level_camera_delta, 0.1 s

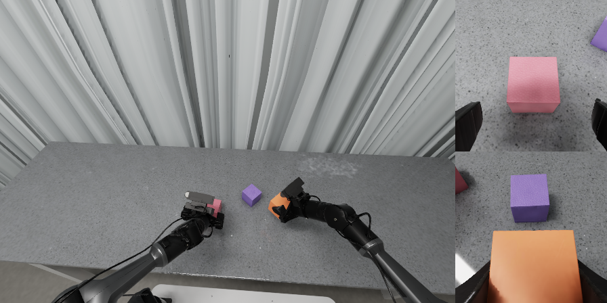R 195 644 356, -45 73 52, 76 1 64, 56. L -78 677 345, 20 72 67, 97 -3 -25, 98. Camera 780, 0 71 70, 100 0 0

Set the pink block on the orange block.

R500500500500500500485 L497505502499500503502
